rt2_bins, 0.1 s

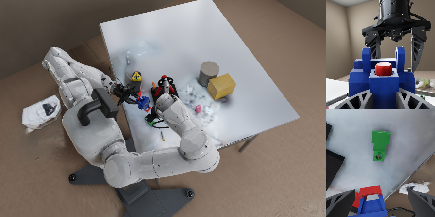R 282 47 181, -6 47 -88, -98 -18 -3, 59. L 266 162 170, 34 -93 12, -93 -35 -9, 25. Camera -6 -449 1199, 30 41 -86, 81 -59 0

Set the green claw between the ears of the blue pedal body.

0 128 128 124 127 128 128 84 127 129 126 127 128 130 255
